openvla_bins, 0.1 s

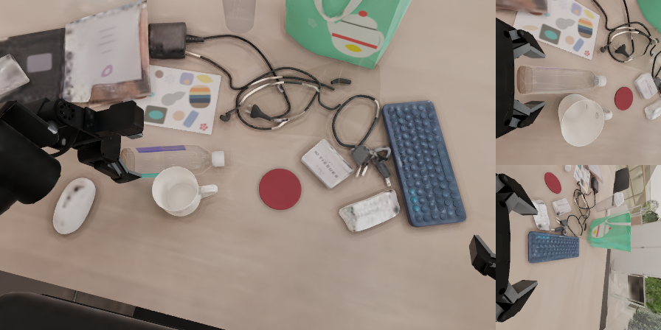R 406 105 625, -12 -58 80, 99 -9 8, 107. L -222 -17 780, 42 25 87, 6 95 -30, 79. Camera 810, 0 -30 -95

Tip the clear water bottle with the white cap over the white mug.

128 128 128 128 128 128 255 130 129 132 128 128 128 190
